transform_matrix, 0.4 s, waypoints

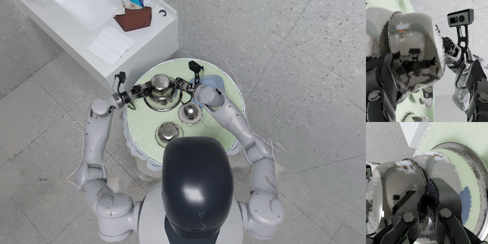R 621 66 80, 57 70 -43, 11 -58 -81, 0. L 576 187 118, 51 -85 -9, -15 -20 97, 82. Camera 43 14 1142, 32 1 -95, 0 -100 -1
right matrix: 0.812 0.110 0.573 0.621 -0.416 -0.580 0.700 0.066 0.410 -0.807 -0.425 0.080; gripper: 0.000
left matrix: 0.846 -0.153 0.510 0.576 0.480 -0.197 -0.855 0.187 0.231 0.968 -0.093 0.118; gripper: 0.082

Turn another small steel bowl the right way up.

right matrix: 0.815 0.113 0.568 0.620 -0.413 -0.574 0.707 0.066 0.406 -0.811 -0.421 0.082
left matrix: 0.846 -0.169 0.505 0.578 0.485 -0.149 -0.862 0.187 0.221 0.974 -0.044 0.129; gripper: 0.081
